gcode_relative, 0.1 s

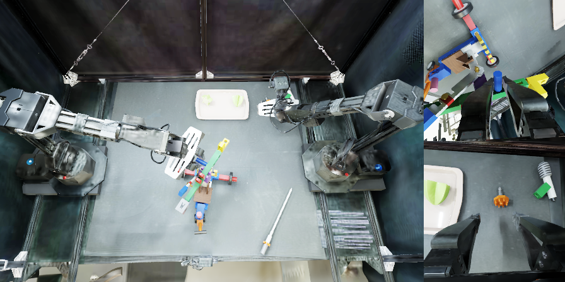R 253 -264 64, 66 7 -75, 10 -100 -1, 46. L -32 13 191, 14 -36 -92, 82 -49 31, 12. Camera -319 -5 974, 41 -2 -91, -2 -100 2

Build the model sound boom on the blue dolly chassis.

T1 G91 G1 X1.3 Y-0.9 Z-1.0 A0.0 B0.0 C0.0 S46.5
T2 G91 G1 X0.0 Y0.0 Z0.0 A0.0 B0.0 C0.0 S0.0
